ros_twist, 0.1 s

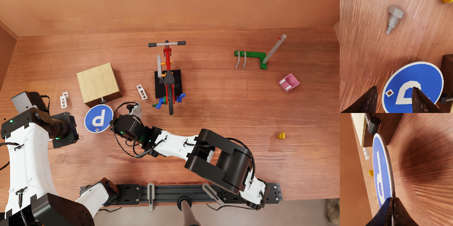R 262 259 73, 41 78 -48, -22 -43 -88, 5. L 217 374 131, 18 5 -98, 94 27 18, 36. Camera 60 23 786, 32 2 -95, -1 -100 -2

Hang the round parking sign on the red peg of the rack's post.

right_twist: {linear: {x: 0.000, y: -0.004, z: 0.003}, angular: {x: -0.06, y: 0.00, z: 0.01}}
right_gripper: {position: 0.000}
left_twist: {linear: {x: 0.000, y: 0.000, z: 0.000}, angular: {x: 0.00, y: 0.00, z: 0.00}}
left_gripper: {position: 0.036}
